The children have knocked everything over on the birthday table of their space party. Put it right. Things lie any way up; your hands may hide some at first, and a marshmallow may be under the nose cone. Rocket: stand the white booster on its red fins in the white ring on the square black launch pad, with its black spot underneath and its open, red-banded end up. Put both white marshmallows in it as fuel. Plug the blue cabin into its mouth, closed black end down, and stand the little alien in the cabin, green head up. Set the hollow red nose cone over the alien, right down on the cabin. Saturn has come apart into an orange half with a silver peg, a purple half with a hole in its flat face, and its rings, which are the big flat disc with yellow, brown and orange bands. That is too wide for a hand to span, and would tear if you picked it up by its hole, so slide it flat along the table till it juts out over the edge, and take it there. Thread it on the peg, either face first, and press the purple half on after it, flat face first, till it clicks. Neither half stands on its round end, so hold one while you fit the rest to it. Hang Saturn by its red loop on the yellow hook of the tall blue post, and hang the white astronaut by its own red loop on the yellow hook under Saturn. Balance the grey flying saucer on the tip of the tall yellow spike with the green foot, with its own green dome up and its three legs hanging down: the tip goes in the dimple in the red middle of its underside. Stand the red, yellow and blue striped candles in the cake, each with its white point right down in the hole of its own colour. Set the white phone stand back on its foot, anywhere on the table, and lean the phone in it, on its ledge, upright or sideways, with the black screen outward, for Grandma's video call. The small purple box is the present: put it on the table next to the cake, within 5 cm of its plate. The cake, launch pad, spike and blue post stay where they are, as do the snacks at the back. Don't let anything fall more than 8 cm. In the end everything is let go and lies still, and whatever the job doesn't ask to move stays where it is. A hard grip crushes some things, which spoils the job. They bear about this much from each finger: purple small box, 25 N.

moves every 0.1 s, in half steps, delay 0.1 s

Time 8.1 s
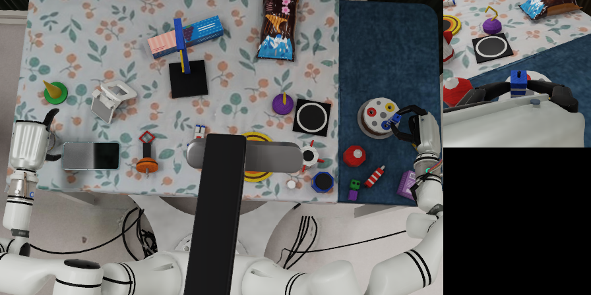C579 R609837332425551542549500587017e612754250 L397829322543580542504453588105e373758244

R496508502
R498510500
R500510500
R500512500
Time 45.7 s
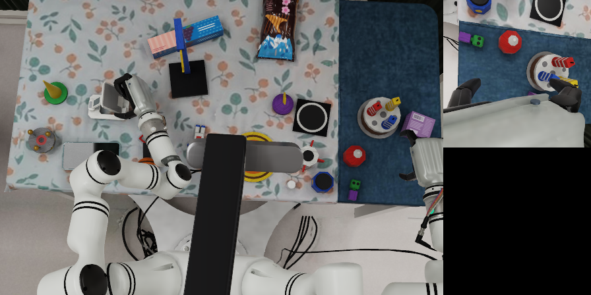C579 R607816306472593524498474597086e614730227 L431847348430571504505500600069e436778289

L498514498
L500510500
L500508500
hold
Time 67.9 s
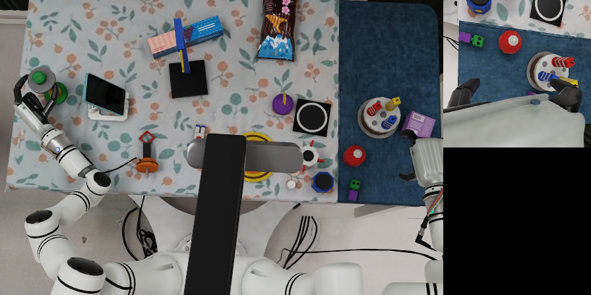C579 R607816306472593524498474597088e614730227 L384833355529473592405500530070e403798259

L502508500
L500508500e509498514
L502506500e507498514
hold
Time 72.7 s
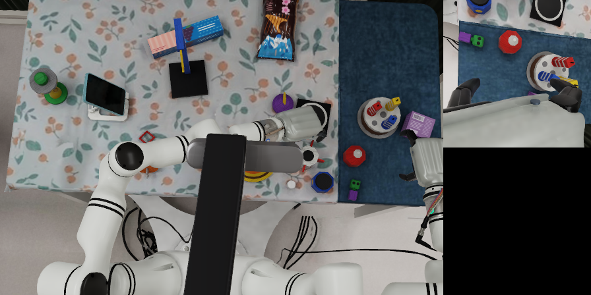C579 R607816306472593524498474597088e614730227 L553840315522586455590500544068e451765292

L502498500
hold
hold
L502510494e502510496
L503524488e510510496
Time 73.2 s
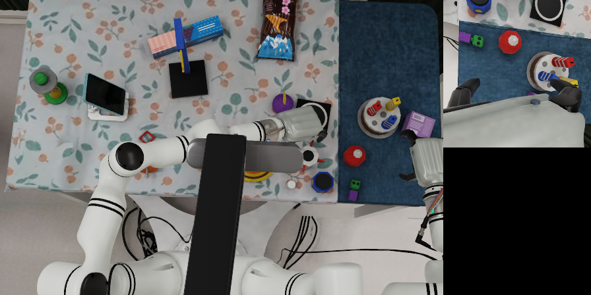C579 R607816306472593524498474597088e614730227 L554840315524586454589500545068e452766292

L503532482
L505528484500502502500
L505520488
L504514490
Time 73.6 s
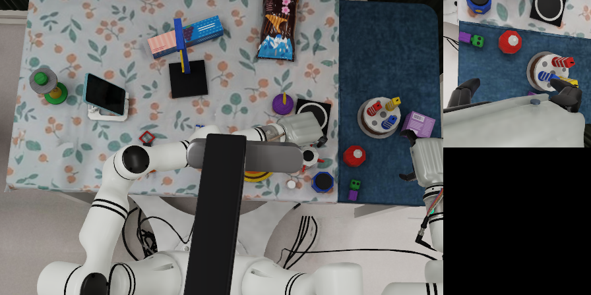C579 R607816306472593524498474597088e614730227 L555845312522586455590500544068e453767291

L504512494
L502514494
L504516492
L502512494
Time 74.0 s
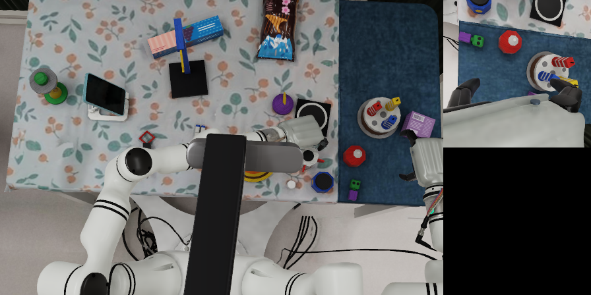C579 R607816306472593524498474597088e614730227 L555847311522586454590500544068e454769290

L502510494
L502508496
L500508496500500502460
L500504498502500502460
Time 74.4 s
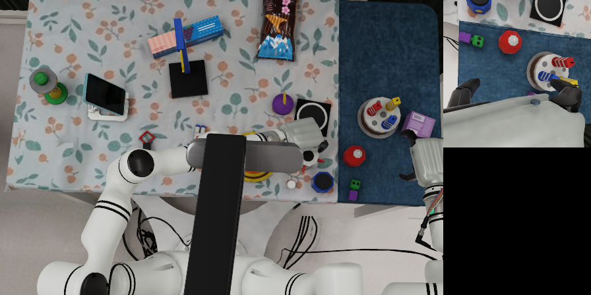C579 R607816306472593524498474597088e614730227 L556849310522586454590500544060e455770289

L500502502502500500460
L498502502500502500460e492512498
L498502500500500500460e492512498
hold
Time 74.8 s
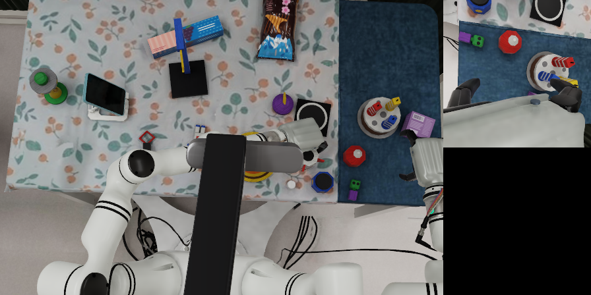C579 R607816306472593524498474597088e614730227 L556849310522586454590500544052e455770289

hold
Le492510498
Le490514498
L500502496494498498490
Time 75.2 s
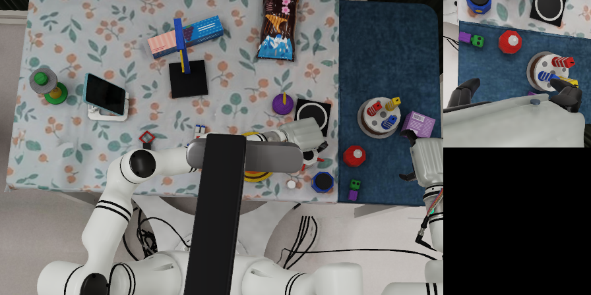C579 R607816306472593524498474597088e614730227 L556849311521588457590499543052e456770289

L500502496
L500502496e504494502
L500500496e508486502
L498500502506504504490
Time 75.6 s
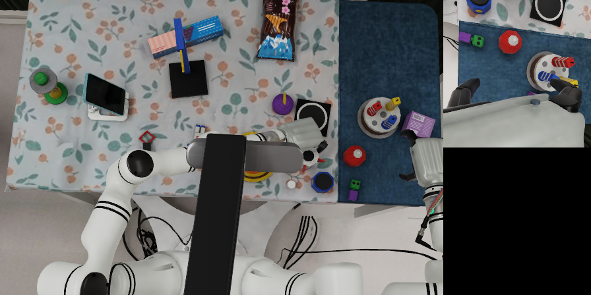C579 R607816306472593524498474597088e614730227 L556849310523586454590500544052e455771289

hold
hold
Le498502500
Le496506500
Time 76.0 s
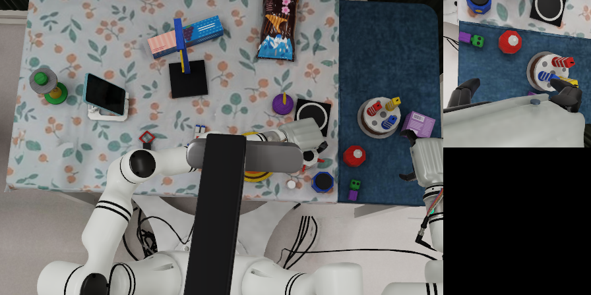C579 R607816306472593524498474597088e614730227 L556849310521587455590500543052e456770289

hold
hold
hold
hold
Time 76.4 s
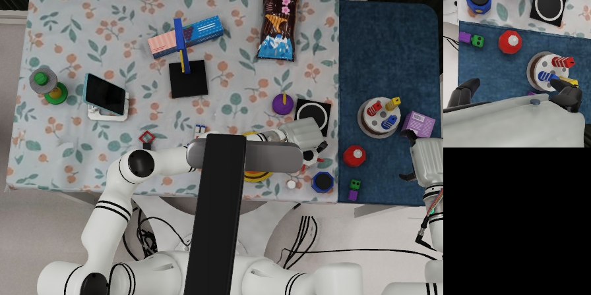C579 R607816306472593524498474597088e614730227 L556849310522587455590500544052e455770289

hold
L500486498
L502472498502502498490
L502460502510506498490
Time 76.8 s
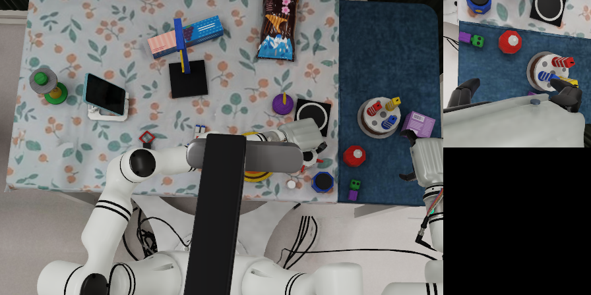C579 R607816306472593524498474597088e614730227 L555848309521587454590501543052e456767290

L500458506518510495490
L496466506530516495490
L492474506538520494490
L490478504544522494490
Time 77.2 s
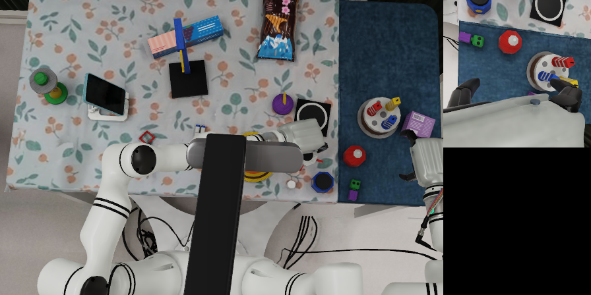C579 R607816306472593524498474597088e614730227 L554843310518593467594494533052e456759292

L488480507548522492490
L488478505550522492490
L486476505550520492490
L486472507552518492490
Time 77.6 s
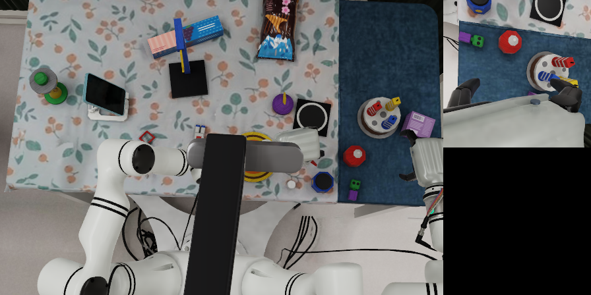C579 R607816306472593524498474597088e613730227 L551840310518598499598482511052e456756293

L486472507552516490490
R482504505488502509500 L486468505552514490490
R462508510479504517500 L486468503552514490490
R445506517469506523500 L486466503552512490490
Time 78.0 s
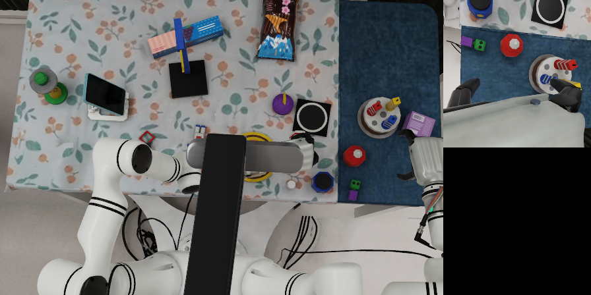C579 R604817307466592518500481598088e612726229 L547833311526589537596477487052e454758293

R435504519461508528500 L486462505554510489490
R427494521457512528479 L486460503554506489490
R425490522455514528479 L484458503554506489490
R421480522453516528490 L484456503552504490490
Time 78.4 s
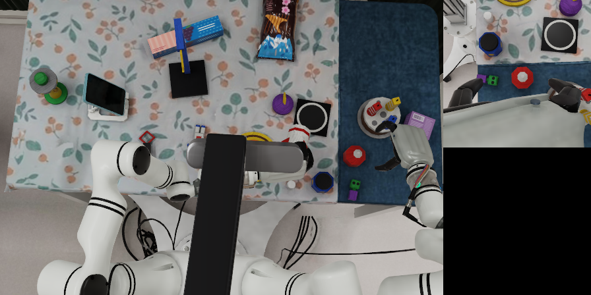C579 R591817310450587498509507599076e607717235 L545827311534569564594480472052e453761293

R423474522453518526500 L484452505553502487490
R421462522453520524500 L484448507553500485490
R423458522453522524500 L482446507555498487490
R423448520453524520500 L482442507555496487490
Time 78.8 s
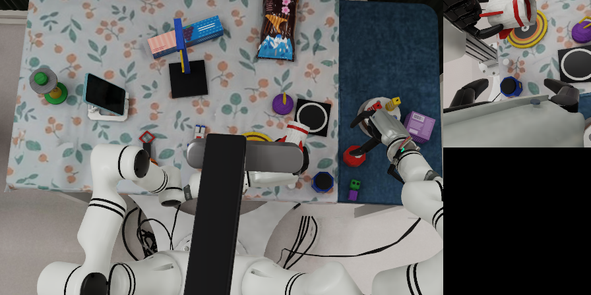C579 R575811315432571480517542589070e598708242 L542817311540536584592486462052e452766292

R423444518453526518500 L482440507553496485490
R421444516455524514500 L484444509545496486490
R420446512457522512500 L486448509539494488490
R430458505466516510500 L490460506530494491490
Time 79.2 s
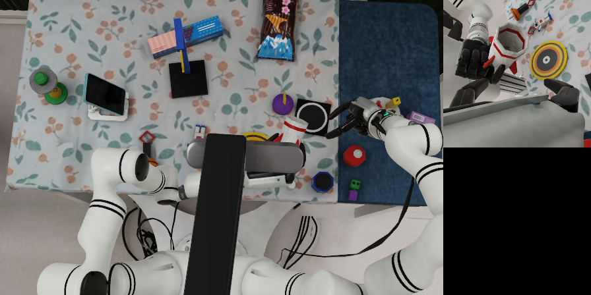C579 R560799320420554475526570567070e590704252 L539807312541501591591493459052e451770291

R440470501474512507500 L492472506520494493490
R458488496484508503500 L494484506510496496490
R470498495494502500500 L496492508
R488504495 L496494508
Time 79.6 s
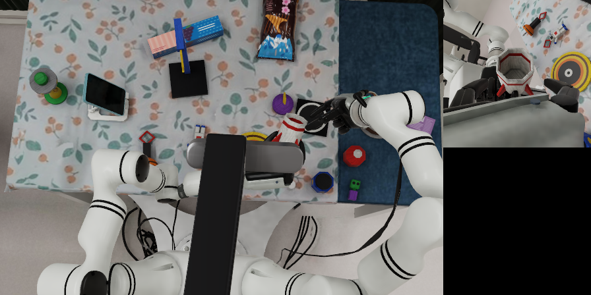C579 R549794320415547474528580554070e585705259 L538803311540489591591495460052e451771290

R496502498 L496494506
L496494506
L496494506
L498496506
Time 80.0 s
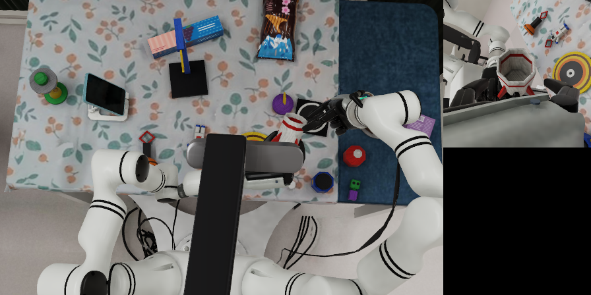C579 R548794320415547474528580553070e584705259 L538802312539489591592495460052e451771290

L498496504
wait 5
R492506496
R482512493
R475516489
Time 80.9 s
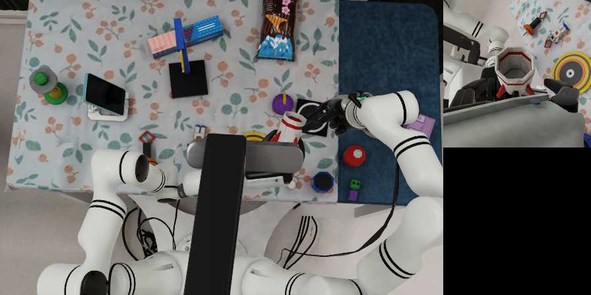C579 R547795319415547474528580553070e584704260 L538802312538488592592494461052e451771290

R477516489
R482512491
R486508495
R488506497
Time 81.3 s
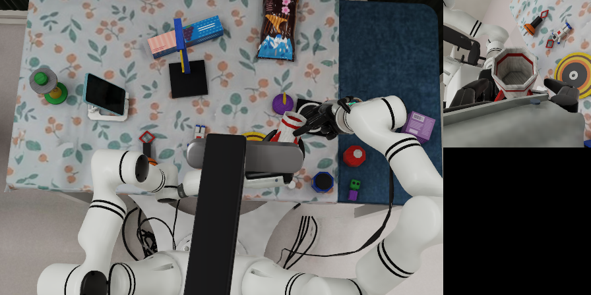C579 R543797318415547474528580553070e583704260 L538802312538488592592494461052e451771290

R488508495
R488508495
R490506496
R492504498
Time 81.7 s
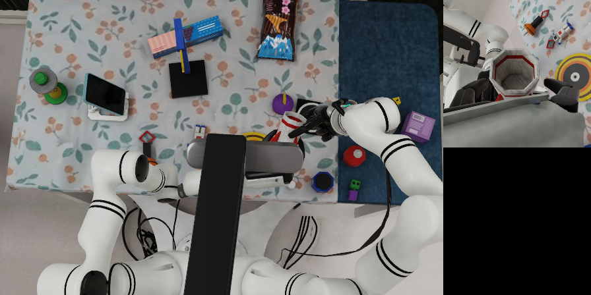C579 R541799317415547474528580553070e582704260 L538802312538488592592494461052e451771290

R492504496
R496504498500500500460
R498502498500500500460
R500500500500500500460
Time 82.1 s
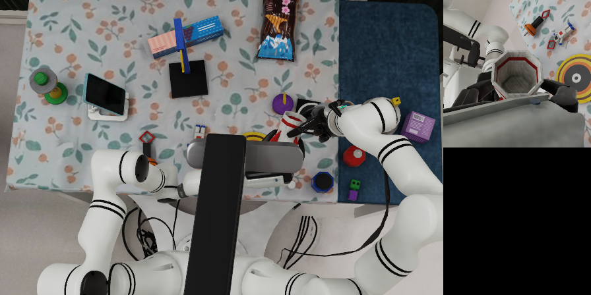C579 R540799317415546474528580553051e581704261 L538802312538489592592495461052e451771290

R502500500500500500460
R502500500500500500460
hold
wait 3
L500500500500500500521
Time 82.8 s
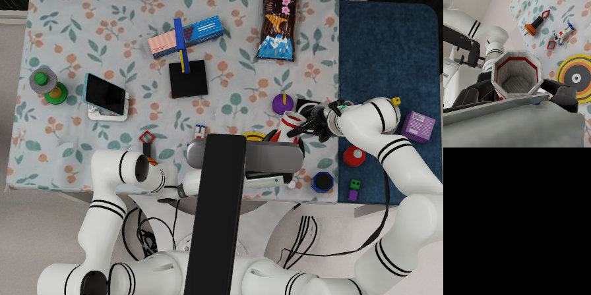C579 R539799317415546474528580553051e581704261 L537802313538489592592495461052e451771290

L500502500500500500521
L495504488500500500518
L491510478498498502506
L484518461
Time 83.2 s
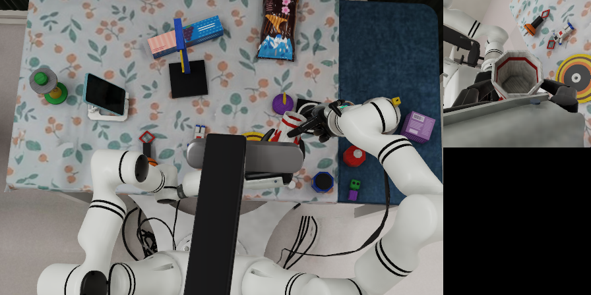C579 R540799317415547474528580553051e581704261 L536801310538487592592494461061e450772290

L478520451
L462528458488498505500
L447534470482496505500
R506522508506504496490 L424540502470490505500e436512505
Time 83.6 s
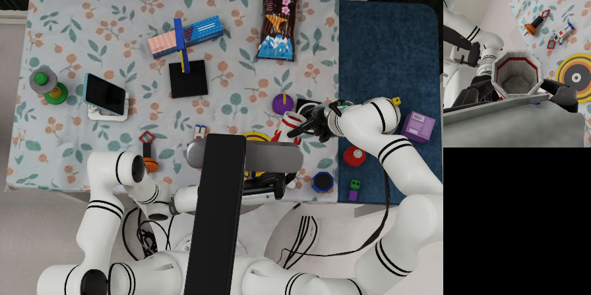C579 R540799316415546474528580553051e581704261 L531803303536491593592492463061e447773290

R513546513512510489490 L407544524460484504500e422506506
R515556513513508485490 L390546543452478502500
R513554513515506485490 L380546548448478500500
R515554515515508485490 L372542548448474498500
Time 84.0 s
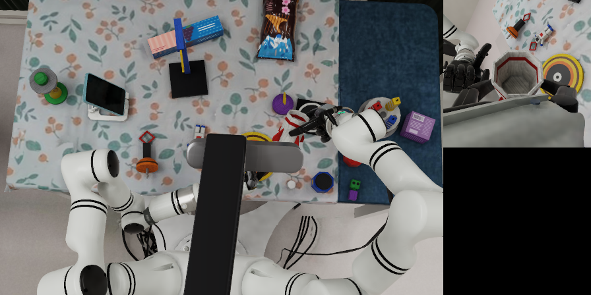C579 R543808320417554485538574556051e578703263 L512810308526518595596482477061e433774291

R515556511515506485490 L370538544448472498500
R512548509513504485490 L370536538448472494500
R510538506511500487490 L368534536450472492500
R510534508511500487490 L367532528451470488500
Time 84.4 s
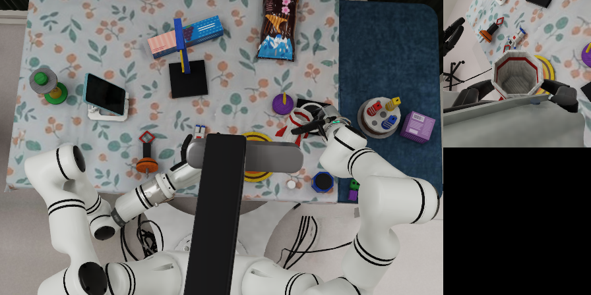C579 R546817323421562499549564560051e566703268 L486815316512551585596472503061e417767290

R510536506509500488490 L365528526451468486500e417456474
R510540500507496484490 L365524520453466484500e418452468
R512538505509498484490 L363520516455466484500
R515540513515504483490 L364520508457464480500
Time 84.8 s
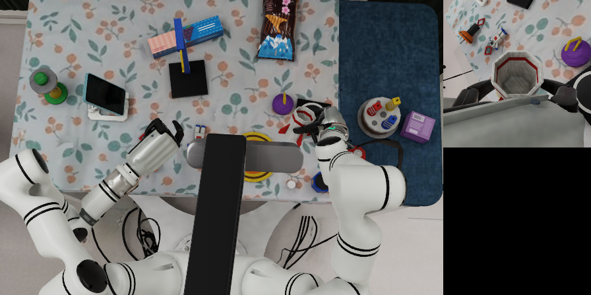C579 R549824326426567508557555562051e557706273 L461818322505576565587465534062e402758285

R519542517521508483490 L362516506459462480500
R521546517523508481490 L362512500461462478500
R521548521523510479490 L360510497463462478500
R525548525529514477490 L359508489465460476500
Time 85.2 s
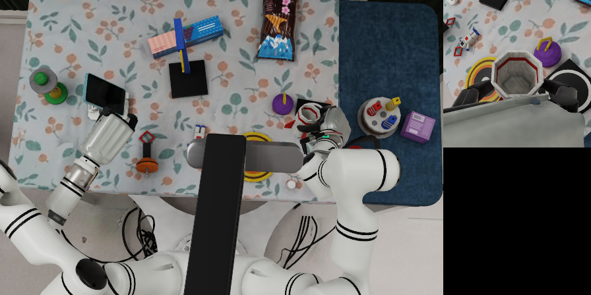C579 R554832330436573525567538564051e558719282 L435819323508590542567463564062e392747278

R531548531535516474490 L357506487469458473500
R529546527533514476490 L357502481471456473500
R525542525529514479490 L357498475473456473500
R521536517521510483490 L373494472477462475500
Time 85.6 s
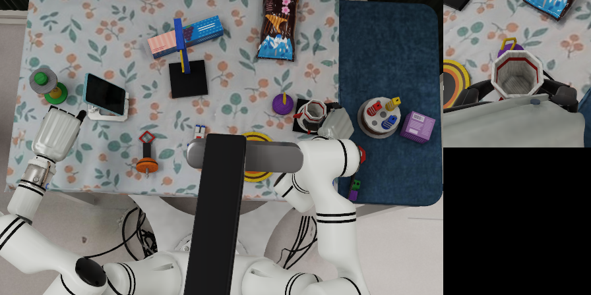C579 R560840336452573548579512561051e548740289 L409818321521594527537467587062e386736270

R515532511516506489490 L386496469481466481500
R508524506508504494490 L421500474487476489500
R504518500 L443502479490482492500e491482472
R502510500 L471506485492490496500e495488482
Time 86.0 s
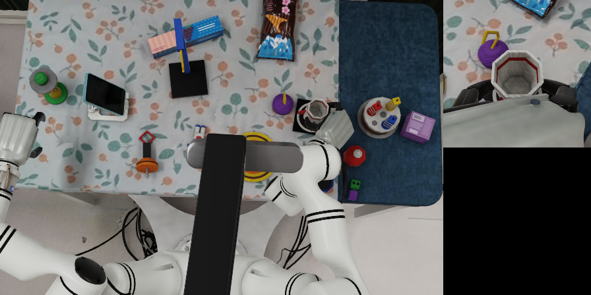C579 R562846339459571557582501558051e544753290 L391815317530593523514472595062e383730263

R500504500 L484506493496496500500
L496508496
L496508496
L496508496
